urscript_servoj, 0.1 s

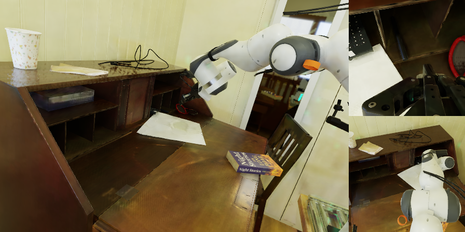R joints -26 53 -11 -75 67 161 111, 716 -506 77, 65 -21 -73, -30 -95 1, 0. Camera 349 596 410, 31 -89 -34, -90 -39 19
servoj([-0.4580, 0.9171, -0.1981, -1.3105, 1.1636, 2.8059, 1.9308])
rq_move(255)

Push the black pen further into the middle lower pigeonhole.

servoj([-0.4518, 0.9085, -0.2013, -1.3318, 1.1572, 2.8079, 1.9436])
